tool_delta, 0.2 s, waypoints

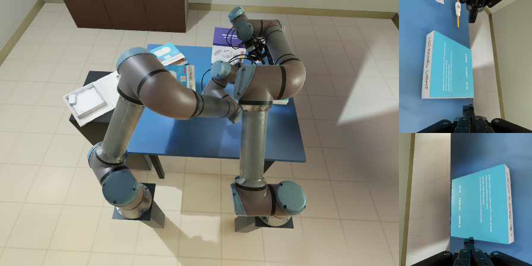R 374 830 931, 62 76 -20, -77 64 6, 0. L 322 818 736, 75 61 25, 64 -76 -5, 0. Camera 986, 2 87 49, 100 -2 0

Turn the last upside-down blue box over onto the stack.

R492501517500500500501 L493498523500500500499
